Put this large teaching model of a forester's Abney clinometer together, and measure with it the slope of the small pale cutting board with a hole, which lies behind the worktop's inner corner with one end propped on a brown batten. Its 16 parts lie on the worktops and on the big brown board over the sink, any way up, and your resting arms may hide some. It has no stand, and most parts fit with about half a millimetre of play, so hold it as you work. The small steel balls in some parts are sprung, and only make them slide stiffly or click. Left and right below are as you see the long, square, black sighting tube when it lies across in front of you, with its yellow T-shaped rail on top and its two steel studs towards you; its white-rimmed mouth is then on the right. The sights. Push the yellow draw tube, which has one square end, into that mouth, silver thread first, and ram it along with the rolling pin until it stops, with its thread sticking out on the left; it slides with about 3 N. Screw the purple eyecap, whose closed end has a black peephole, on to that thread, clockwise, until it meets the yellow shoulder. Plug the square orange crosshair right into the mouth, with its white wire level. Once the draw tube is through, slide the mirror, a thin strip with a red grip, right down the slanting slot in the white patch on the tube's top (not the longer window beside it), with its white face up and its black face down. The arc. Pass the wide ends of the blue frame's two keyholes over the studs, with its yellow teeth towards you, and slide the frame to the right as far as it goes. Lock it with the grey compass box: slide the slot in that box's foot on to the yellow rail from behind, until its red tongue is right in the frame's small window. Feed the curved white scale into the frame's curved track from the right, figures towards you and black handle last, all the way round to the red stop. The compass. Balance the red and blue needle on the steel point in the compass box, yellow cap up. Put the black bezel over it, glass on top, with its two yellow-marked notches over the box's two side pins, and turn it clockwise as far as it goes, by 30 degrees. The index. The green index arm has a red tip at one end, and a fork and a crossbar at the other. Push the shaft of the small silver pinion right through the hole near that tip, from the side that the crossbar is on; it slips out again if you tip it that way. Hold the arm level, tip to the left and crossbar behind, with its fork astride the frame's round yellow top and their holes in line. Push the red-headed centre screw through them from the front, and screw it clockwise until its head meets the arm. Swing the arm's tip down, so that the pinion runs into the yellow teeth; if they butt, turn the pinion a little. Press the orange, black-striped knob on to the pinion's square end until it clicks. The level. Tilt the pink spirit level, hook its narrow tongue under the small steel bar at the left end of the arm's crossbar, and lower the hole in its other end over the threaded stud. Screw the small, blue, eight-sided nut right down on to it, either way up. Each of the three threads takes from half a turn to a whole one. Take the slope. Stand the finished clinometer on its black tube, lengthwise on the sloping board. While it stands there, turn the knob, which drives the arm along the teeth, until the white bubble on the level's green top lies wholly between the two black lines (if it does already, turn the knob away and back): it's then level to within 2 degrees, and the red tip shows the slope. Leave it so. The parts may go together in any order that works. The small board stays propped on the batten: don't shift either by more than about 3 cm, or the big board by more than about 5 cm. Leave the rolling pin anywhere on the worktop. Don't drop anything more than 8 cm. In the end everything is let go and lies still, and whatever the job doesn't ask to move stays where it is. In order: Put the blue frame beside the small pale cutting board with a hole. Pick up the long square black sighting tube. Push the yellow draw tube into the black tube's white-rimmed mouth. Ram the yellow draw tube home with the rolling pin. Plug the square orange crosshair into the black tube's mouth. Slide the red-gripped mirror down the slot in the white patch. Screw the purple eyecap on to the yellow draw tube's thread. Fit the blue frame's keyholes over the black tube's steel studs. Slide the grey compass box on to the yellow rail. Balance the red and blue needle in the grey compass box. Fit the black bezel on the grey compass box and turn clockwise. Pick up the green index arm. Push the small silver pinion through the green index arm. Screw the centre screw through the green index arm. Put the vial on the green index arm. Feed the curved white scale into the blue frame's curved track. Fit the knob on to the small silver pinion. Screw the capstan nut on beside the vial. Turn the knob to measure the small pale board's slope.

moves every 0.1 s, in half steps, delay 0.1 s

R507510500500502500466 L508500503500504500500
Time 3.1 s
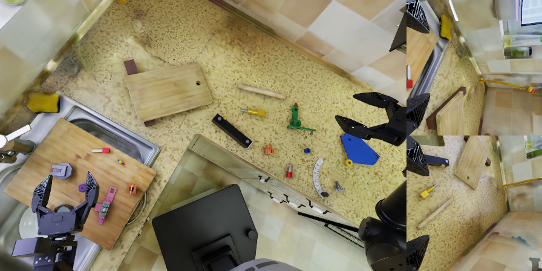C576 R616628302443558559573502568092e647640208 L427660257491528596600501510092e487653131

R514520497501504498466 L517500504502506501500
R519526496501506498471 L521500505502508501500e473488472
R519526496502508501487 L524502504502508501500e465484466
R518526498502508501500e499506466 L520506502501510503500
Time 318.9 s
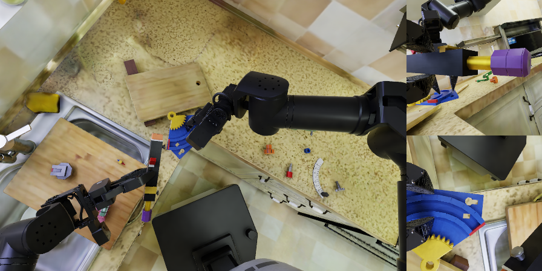C576 R514680286470595489423483561037e611584267 L485659255591506542481594527032e427611160

R520484499520488528490 L518496513
R519488494520488531490e587514480 L518494513
R521492490520488531490e586518474 L518494513503498499490
R522494486518488530490 L515492513
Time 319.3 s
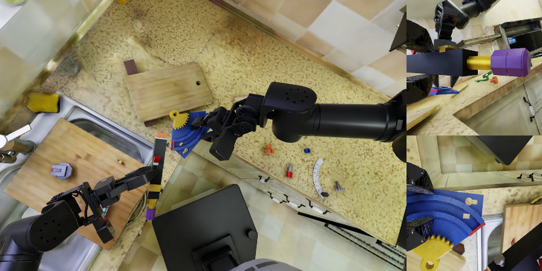C576 R518677287453588498424460551037e624585265 L488659256590506542481594527032e427612161

R523496484520488528490 L518494510
R526498484520488528490 L516494511
R525496481520488528490 L518494513500498500490
R527496482520490528490 L518496513
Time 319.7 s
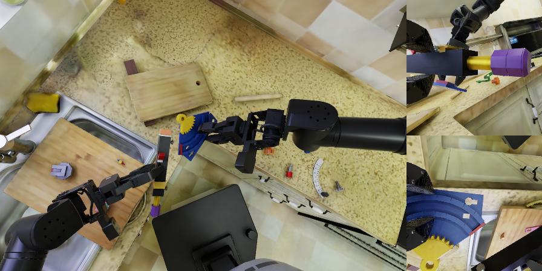C576 R522675285435576506430438536037e638587259 L491659258590506543481594527032e428613161

R517498485510494517490 L513494506
R519498484510494514490 L513496506
R515488486517492521490 L515496510
R517498485510494517490 L515496510
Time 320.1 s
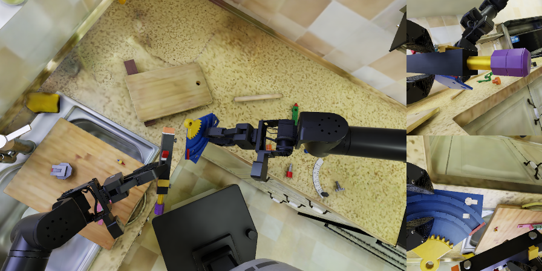C576 R525674283424565511439425524037e647589253 L493659260590506544481595526032e428613162

R517498483512492518490 L518496510
R516488484517490524490 L521496512
R517496485510494517490 L518494510
R512496486510492514490 L520494509
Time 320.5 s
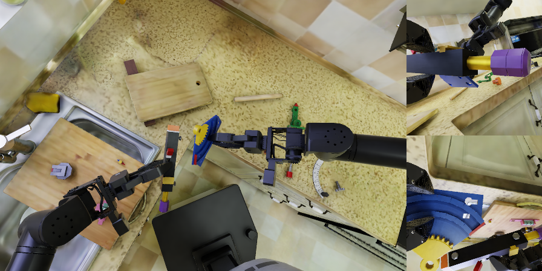C576 R529672280415552512449415513037e652590249 L497659261590506543481595526032e429614163

R509488487514490519490 L524496511
R514494487512492518490 L528496509
R512494486510492517490 L528496509
R510490485512490518490 L529496510
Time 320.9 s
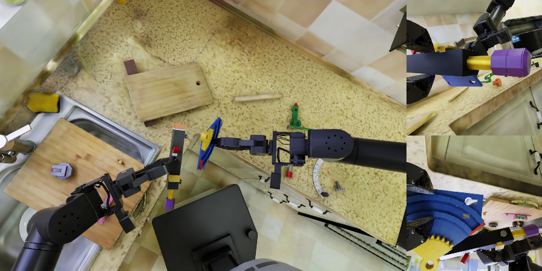C576 R531670277408538510461408500037e655592246 L502659263590506544481595526032e430616164

R512490486513490516490 L529496510
R514490487512490518490 L529496510
R514488487512490518490 L529496510
R514492487512490518490 L530494509503502499490
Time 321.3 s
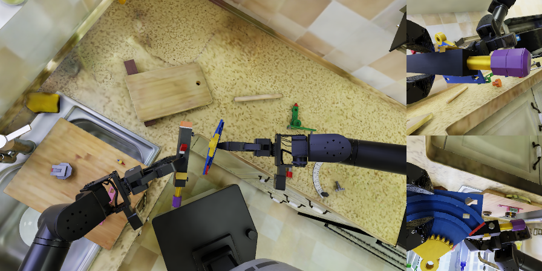C576 R533667274403525506474404488037e655593245 L507659265590506544481594526032e431618166

R514490487512488518490 L530494509
R514490487512488518490 L529496510
R511488488512488518490 L528496509
R511488488512490518490 L529496508
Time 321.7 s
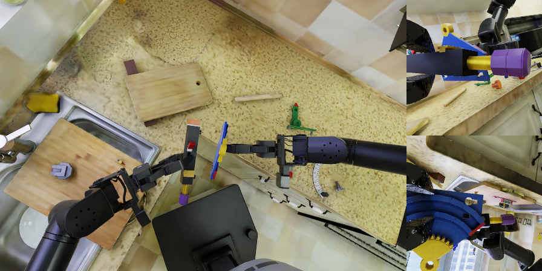C576 R536665272401513500487403479037e655594245 L512659266590506543481594527032e432619167

R512488489510490517490 L529498508
R511490488509490516490 L527496507500502500490
R507494493508492513490 L523498506
R505494493508494510490 L521496505
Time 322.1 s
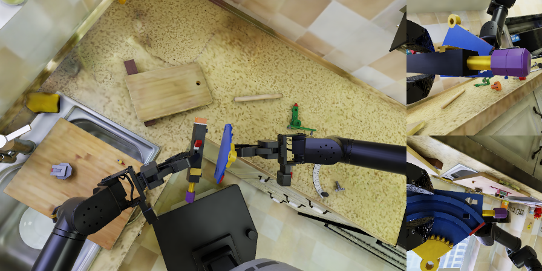C576 R538662270400502493500404471037e654596246 L517659268590506543481594527032e434621169

R505492493506494509490 L518498505
R503490492506494509490 L518496505
R502492494506494509490 L517498504
R502492494504494508490 L518498503
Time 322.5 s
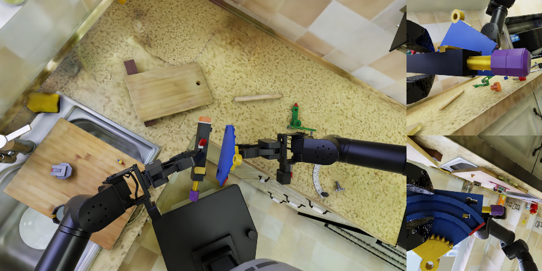C576 R539661268401496489507406467037e653597247 L520658268590506542481594527032e435622170

R501494496504496508490 L515500503
R499494497503498507490 L512498501
R495496497502498504490 L509498501
R492492497502496504490 L511498502
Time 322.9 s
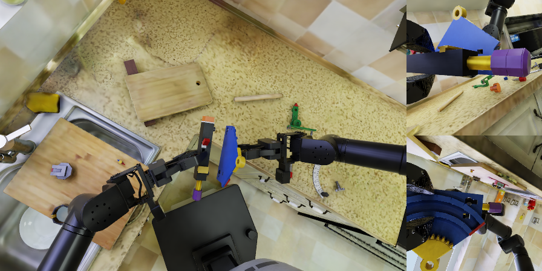C576 R540660268401492486512407464037e651598247 L522659269590506542481594527032e435623171

R491490499503496507490 L511498502
R491492499503498507490 L511498502
R491494499 L509498501
R492492497502496504490 L509498501
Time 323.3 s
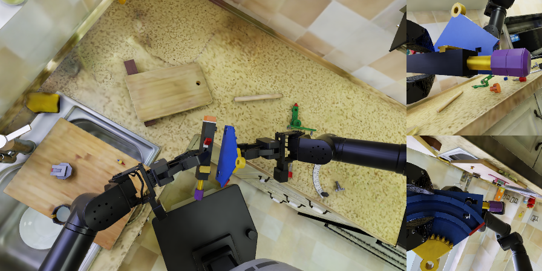C576 R539659267402490485515408463037e650599248 L524659269590506542481594527032e436623171

R491492499 L506498502
R492494502 L506498502
R492494502
R490492500
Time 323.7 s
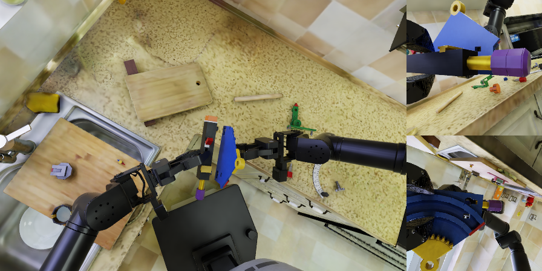C576 R538658267402489483517409463037e649599249 L525659269591506542481594527032e436623171

R489492502
R489492502
R489492502
R492494502
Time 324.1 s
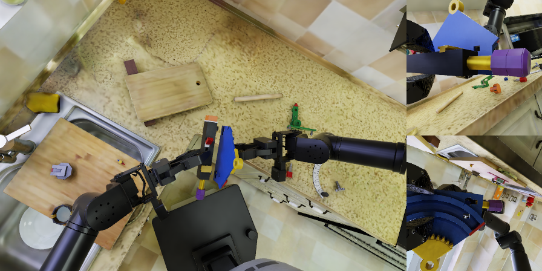C576 R536658267402489483517409463037e649600249 L525658269590506542481594527032e436623171

R493494500
R494494501
R496494502
R496494502
R496494502
R497496501
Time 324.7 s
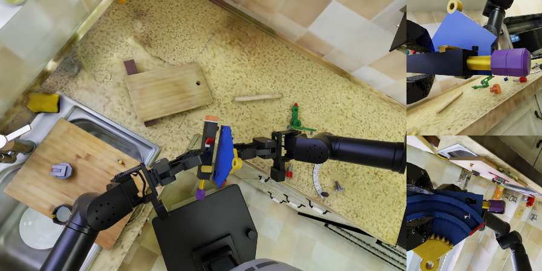C576 R536658267402489483517409463037e649600249 L525658269590506542481594527032e436623171

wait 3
R497498501
R494496501
R493496500
R493498500
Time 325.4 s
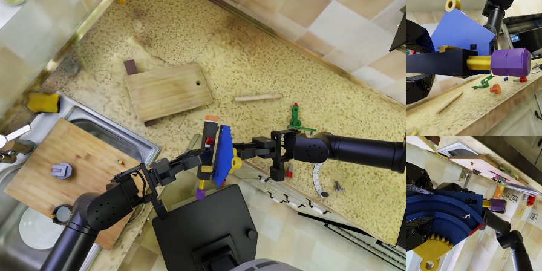C576 R535657267402488483517409463037e648600250 L525658269590506542481594527032e436623171

R493498500
R493498500
R493498500
R496500499
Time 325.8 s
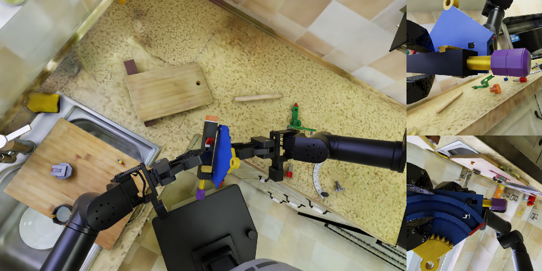C576 R534656267402488483517409463037e648600250 L525658269590506542481594527032e436623171

hold
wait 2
R497500501500498500490
R494500501
R494500501
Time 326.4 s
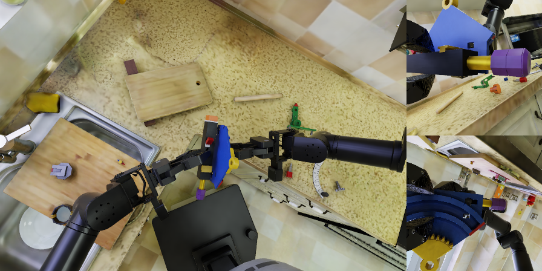C576 R533656267402488483518409463037e647600250 L525658269590506542481594527032e436623171

R493500500
R493500500
R493498500
R494500501
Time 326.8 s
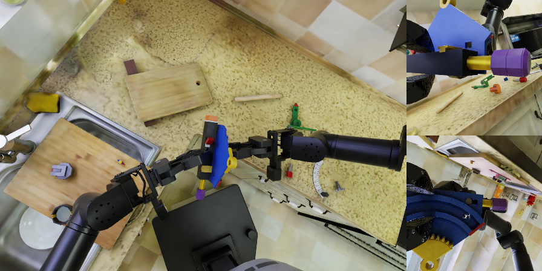C576 R532656267402488482518409463037e647600251 L525658269590506542481594527032e436623171

hold
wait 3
R496500499
R492498502
R493498500
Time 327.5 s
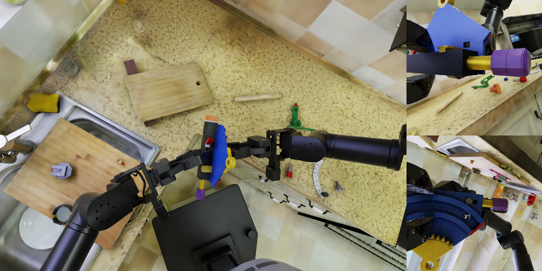C576 R531656267402488482518409463037e646600251 L525658269590506542481594527032e436623171

R493498500
R490498500
R493496503
R495496507
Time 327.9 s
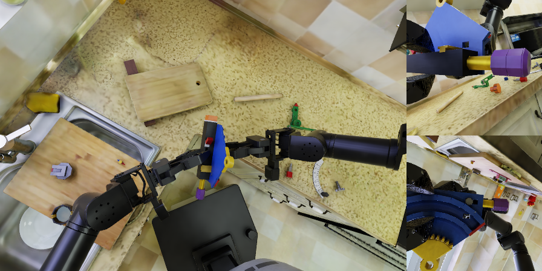C576 R530656268402489483517409463038e646600252 L525659270590506543481594527032e436623171

R497494505
R497494508
R497494508 L502500497
R498494511 L502500497
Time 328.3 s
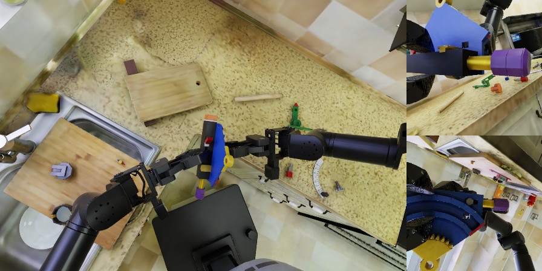C576 R530656268402489482517409463038e645600252 L524658270590506543481594528032e436623171

R499492509
R498492511
R498492513
R500492514
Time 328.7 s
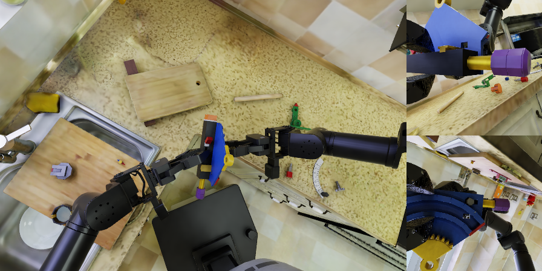C576 R530656269402489481518409464038e645600252 L524658270590506543481594528032e436623171

R499492516
R500492517
R499492519
R499494519
